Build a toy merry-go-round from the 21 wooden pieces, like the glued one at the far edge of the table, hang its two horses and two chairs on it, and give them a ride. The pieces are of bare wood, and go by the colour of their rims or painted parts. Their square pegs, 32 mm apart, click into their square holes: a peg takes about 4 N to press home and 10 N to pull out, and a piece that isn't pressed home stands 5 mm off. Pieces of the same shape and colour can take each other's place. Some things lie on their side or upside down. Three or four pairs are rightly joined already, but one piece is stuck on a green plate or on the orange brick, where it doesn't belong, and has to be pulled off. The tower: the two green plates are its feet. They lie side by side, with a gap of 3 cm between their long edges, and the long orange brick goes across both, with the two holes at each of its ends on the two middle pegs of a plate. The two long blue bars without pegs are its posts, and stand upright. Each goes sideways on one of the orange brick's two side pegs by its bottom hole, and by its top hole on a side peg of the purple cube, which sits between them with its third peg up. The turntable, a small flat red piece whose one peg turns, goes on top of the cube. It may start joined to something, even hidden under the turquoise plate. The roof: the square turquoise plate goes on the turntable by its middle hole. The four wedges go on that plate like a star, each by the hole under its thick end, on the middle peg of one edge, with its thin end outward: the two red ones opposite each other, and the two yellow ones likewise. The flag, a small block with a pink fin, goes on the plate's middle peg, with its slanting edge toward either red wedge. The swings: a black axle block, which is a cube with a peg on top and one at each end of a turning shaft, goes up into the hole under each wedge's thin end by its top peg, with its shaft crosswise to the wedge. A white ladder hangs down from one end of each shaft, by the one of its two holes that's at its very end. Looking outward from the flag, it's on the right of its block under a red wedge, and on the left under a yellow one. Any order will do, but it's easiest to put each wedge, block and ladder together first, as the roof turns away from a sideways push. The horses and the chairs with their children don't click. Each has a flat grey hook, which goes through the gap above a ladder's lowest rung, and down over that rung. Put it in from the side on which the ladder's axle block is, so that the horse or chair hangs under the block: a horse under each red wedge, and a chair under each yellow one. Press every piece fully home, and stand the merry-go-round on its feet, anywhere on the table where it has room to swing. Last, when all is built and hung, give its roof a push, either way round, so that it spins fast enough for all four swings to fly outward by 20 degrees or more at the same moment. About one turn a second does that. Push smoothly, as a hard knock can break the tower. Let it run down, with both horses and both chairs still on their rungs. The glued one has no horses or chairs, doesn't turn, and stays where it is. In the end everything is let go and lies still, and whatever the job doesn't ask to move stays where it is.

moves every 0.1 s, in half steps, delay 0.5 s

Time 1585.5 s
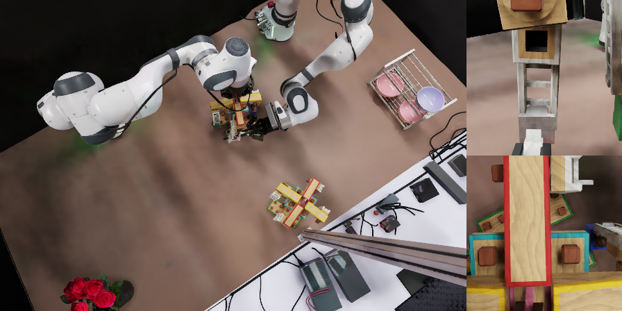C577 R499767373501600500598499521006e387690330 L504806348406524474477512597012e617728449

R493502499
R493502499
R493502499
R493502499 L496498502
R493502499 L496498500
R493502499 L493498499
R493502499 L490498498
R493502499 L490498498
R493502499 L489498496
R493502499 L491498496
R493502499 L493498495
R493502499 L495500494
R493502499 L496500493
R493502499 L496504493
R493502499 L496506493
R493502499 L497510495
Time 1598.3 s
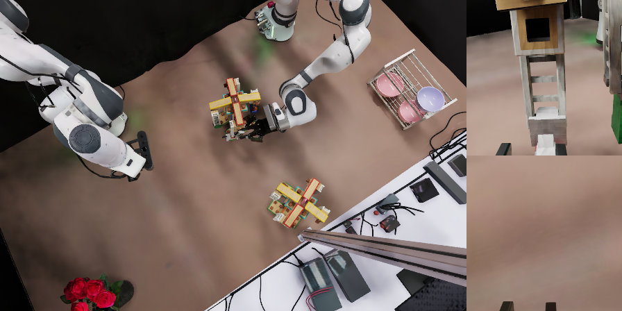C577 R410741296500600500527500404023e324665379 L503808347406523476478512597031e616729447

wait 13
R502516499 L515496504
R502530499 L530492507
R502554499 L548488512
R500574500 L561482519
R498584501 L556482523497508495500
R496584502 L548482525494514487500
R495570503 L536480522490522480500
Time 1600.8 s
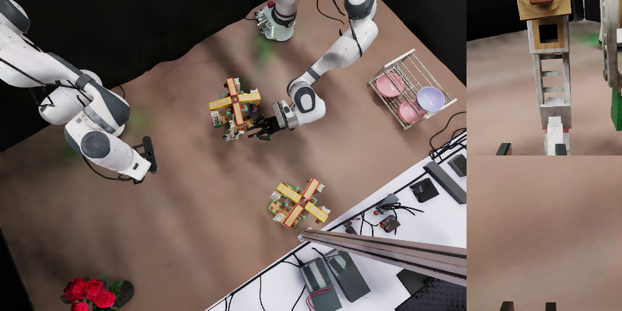C577 R410754295500600500527500404023e325665378 L513805349406523475478514596031e620726453

R498506501 L518462504481540453472
R498504501 L517460503482540455489
R498504501 L515462499483536457500
R498504501 L515462499482534460500
L514464497483532462500
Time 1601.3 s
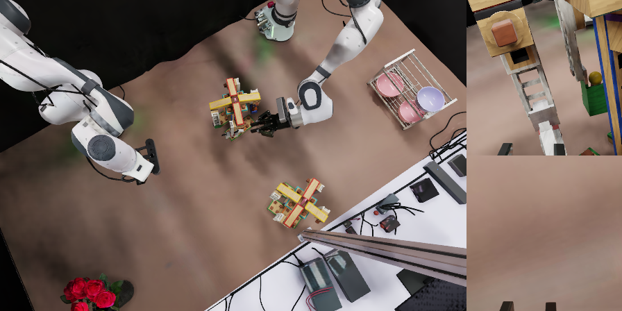C577 R410760296499600500527500404023e326664377 L516799352407534487496525597029e617715454

L514466497484532463499
L516464496485532465499
L515462495485532465499
L516458492484532463499
L516454492483532462499
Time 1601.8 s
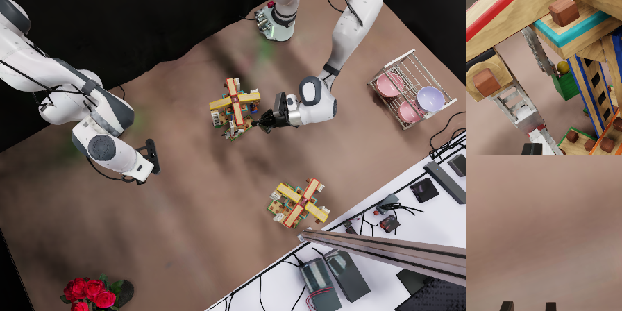C577 R410761296500600500527500404023e326664377 L517790355417556502526535590001e606699455

L514452493483532462499
L515450495483532462499
L518448496481534462499
L518446496480534461499
L519442497479536459499
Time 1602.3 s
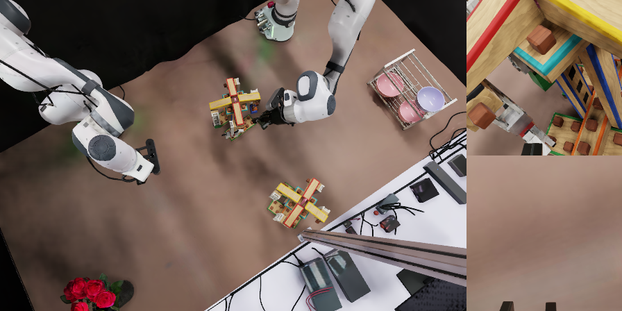C577 R410761296500600500527500404023e326664377 L518784356430571510549537579001e598691456

L518438500478540460499
L516436505478542460499
L516434510477544458499
L517444521477542458499
L516454528478542460499
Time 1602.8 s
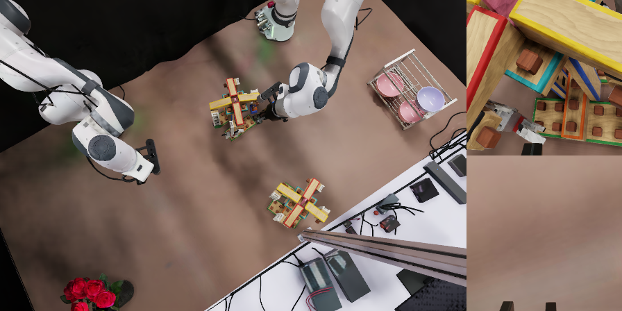C577 R410761296500600500527500404023e326664377 L518777357449585513570532564001e589684458

L518468522482532469499
L520480526484528472499
L522484522486526476499
L522486518487524478499
L519484506487518482499
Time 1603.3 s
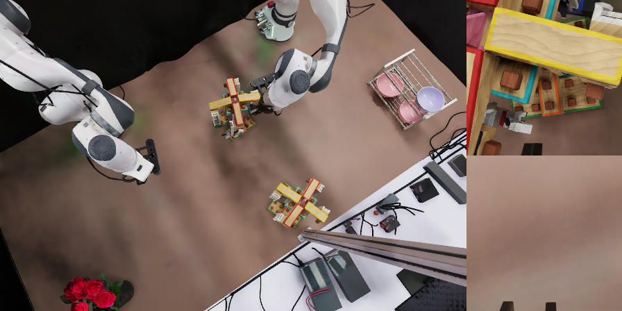C577 R410761296500600500527500404023e326664377 L518769360472596511588521543001e579678463

L517482503487516484499
L516480501486518485499
L516480501486518485499
L516480501486518485499
L518478500487516484499
